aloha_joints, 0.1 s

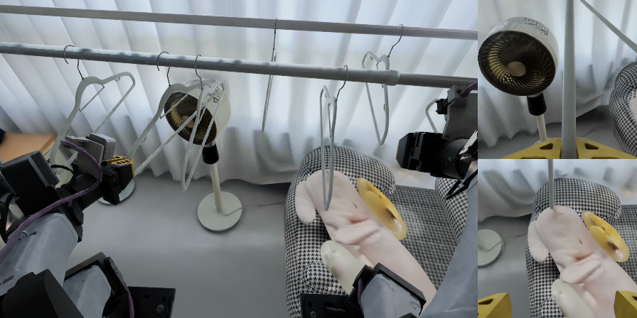R joints -40 46 49 -46 -23 -22, 227 -338 222, 76 -13 -64, -15 -99 3, 54. L joints 37 45 12 4 57 25, 254 249 140, 89 -37 -27, -39 -92 -1, 5. Camera -113 -17 568, 67 4 -74, 4 -100 -1
[0.650, 0.778, 0.203, 0.068, 0.986, 0.437, 0.06, -0.693, 0.811, 0.852, -0.808, -0.395, -0.392, 0.58]

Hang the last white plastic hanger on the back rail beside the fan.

[0.662, 0.755, 0.250, -0.010, 1.004, 0.435, 0.00, -0.698, 0.826, 0.850, -0.848, -0.408, -0.400, 0.58]
